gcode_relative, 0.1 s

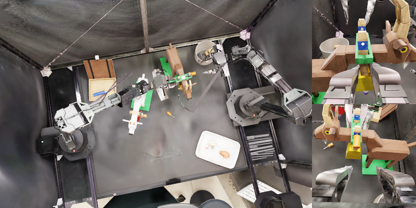R 211 -240 233, 2 76 -65, 99 10 14, 43. L 178 -105 194, 10 -94 -34, -100 -10 -2, 13. Camera -89 61 1346, 15 -4 -99, -19 -98 1

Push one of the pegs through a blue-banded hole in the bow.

T1 G91 G1 X-1.6 Y5.1 Z-3.0 A1.5 B1.2 C0.4 S44.1
T2 G91 G1 X0.0 Y0.0 Z0.0 A0.0 B0.0 C0.0 S0.0
